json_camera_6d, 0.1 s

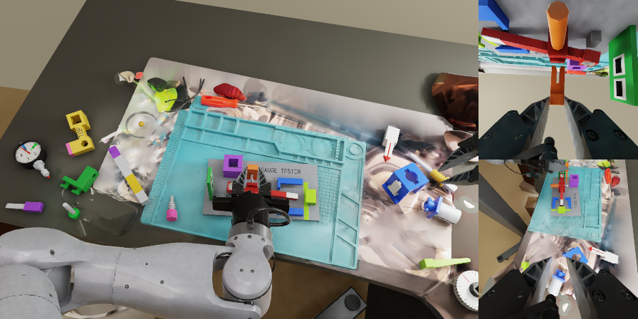R 378 28 691, -50 40 77, 5 -87 49, 23. L 27 18 760, 8 -71 70, -100 -4 6, 22. Camera 790, 0 -48 -88
{"right": {"position": [0.378, 0.028, 0.691], "rotation": [-0.862, -0.287, -0.417, 0.054, -0.872, 0.487], "gripper": 0.023}, "left": {"position": [0.027, 0.018, 0.760], "rotation": [0.015, 0.708, 0.706, -0.997, -0.044, 0.065], "gripper": 0.022}}

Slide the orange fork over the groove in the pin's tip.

{"right": {"position": [0.378, 0.028, 0.691], "rotation": [-0.863, -0.287, -0.417, 0.054, -0.871, 0.488], "gripper": 0.024}, "left": {"position": [0.028, 0.018, 0.762], "rotation": [0.026, 0.748, 0.663, -0.996, -0.033, 0.077], "gripper": 0.000}}
